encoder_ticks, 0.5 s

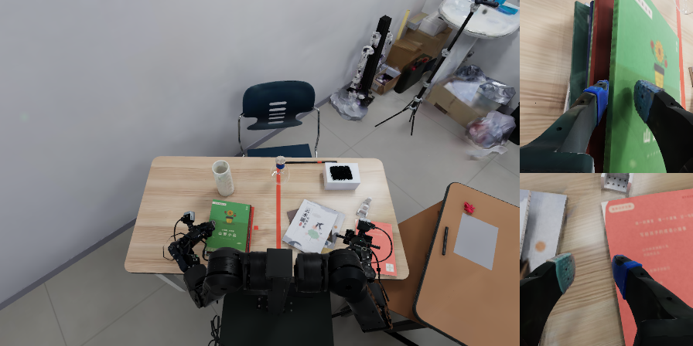R joints -29 31 10 98 37 -12 -26, 245 -320 88, 67 -20 -71, -29 -96 0, 30. L joints 6 -22 -33 69 -60 -40 57, 275 285 93, 72 -42 -55, -1 -80 60, 22. Camera -174 41 1218, 53 3 -85, 3 -100 -2
1722,2401,2160,3161,2472,1907,1747,30,2114,1803,1669,2832,1367,1588,2692,22

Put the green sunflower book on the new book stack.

1722,2401,2160,3161,2472,1907,1747,30,2164,1778,1734,2895,1367,1643,2640,70
